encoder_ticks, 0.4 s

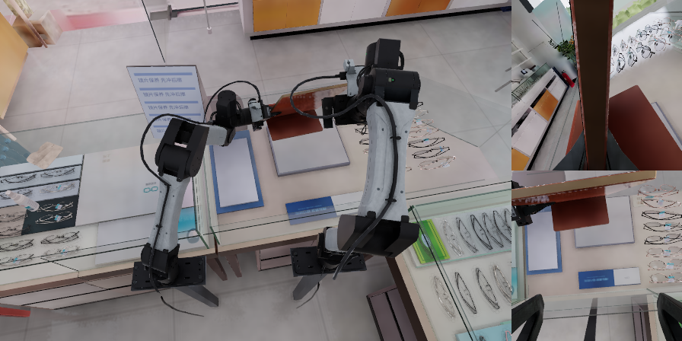R joints -13 76 99 -84 -8 -12, 274 -270 519, 49 3 -87, 2 -100 -2, 97. L joints -24 140 87 45 55 37, 481 -134 314, 19 -98 -8, -85 -12 -50, 10. Camera -177 -27 1090, 49 -2 -87, -8 -100 -2
1899,2916,3169,1094,1955,1913,97,1777,3640,3042,2556,2674,2467,10

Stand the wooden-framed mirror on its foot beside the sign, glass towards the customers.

1899,2916,3169,1094,1955,1913,98,1780,3671,3039,2574,2683,2464,0
